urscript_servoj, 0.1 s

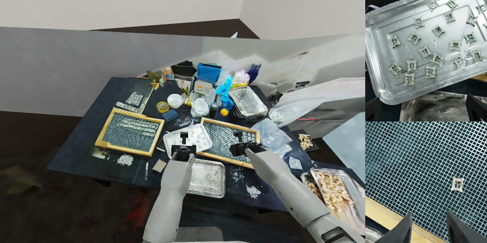R joints -6 -30 25 80 -39 -45 -4, 571 -265 88, 46 16 -87, 21 -98 -7, 37. L joints -3 -4 -17 -89 14 50 -23, 547 45 137, 56 -3 -83, -4 -100 0, 89. Torso joints -100. Base. Camera 160 62 943, 59 -1 -81, -1 -100 1
servoj([-0.1021, -0.5306, 0.4350, 1.3893, -0.6755, -0.7879, -0.0661]) # right
rq_move(151) # right
servoj([-0.0557, -0.0649, -0.2937, -1.5471, 0.2486, 0.8733, -0.3992]) # left
rq_move(3) # left
set_torso([-0.100])
set_base([0.000, 0.000, 0.0000])

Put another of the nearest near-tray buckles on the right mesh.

servoj([-0.0251, -0.5748, 0.4908, 1.4934, -0.6546, -0.7872, -0.0339]) # right
rq_move(150) # right
set_base([0.000, 0.000, -0.0007])
